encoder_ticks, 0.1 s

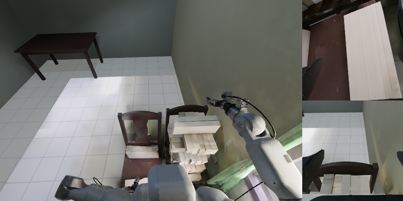R joints -36 -59 27 105 153 -35 7, 498 -350 889, 90 0 -44, 0 -100 -1, 100. L joints 3 -19 111 -117 -3 4 -22, 184 140 119, 36 -57 -74, -91 -3 -42, 100. Camera -47 55 1485, 67 -1 -74, -4 -100 -2
1635,1382,2360,3244,3794,1655,2126,100,2084,1826,3306,712,2008,2097,1800,100

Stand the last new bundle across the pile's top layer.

1635,1382,2360,3244,3794,1655,2126,100,2185,1783,3318,740,2078,2174,1616,100
